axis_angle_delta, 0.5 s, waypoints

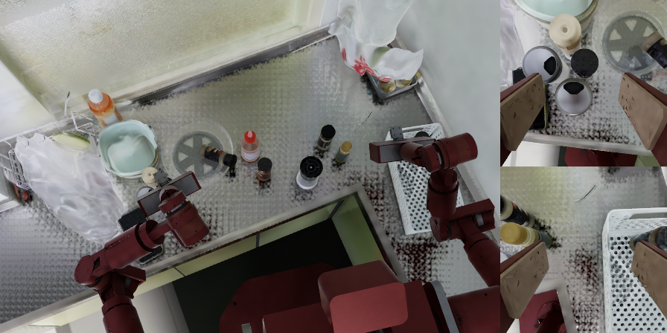R 444 -287 162, 42 -4 -91, -10 -100 0, 61. L 449 299 180, 37 11 -92, 28 -96 -1, 54. Camera 66 167 1497, 29 -6 -96, -22 -98 0

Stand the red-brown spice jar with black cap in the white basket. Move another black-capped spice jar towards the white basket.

right position: 0.6 19.2 1.3; rotation: 0.00 0.01 1.00 21.7; gripper: 6.2
left position: 0.6 -0.6 -1.8; rotation: -0.03 -0.83 0.56 2.1; gripper: 5.3
